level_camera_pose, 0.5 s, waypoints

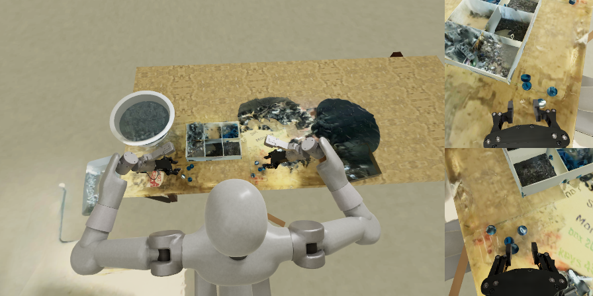R 199 1099 502, -61 78 15, 24 0 97, 34. L -225 1097 478, 61 74 29, 43 -1 -90, 34. Camera 1158, -1 89 46, 100 1 0
R550775376439578515524500597034 L444774370561574529543499410034

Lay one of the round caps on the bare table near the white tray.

R545778379444582509516500599033 L450778369550582527547500412033
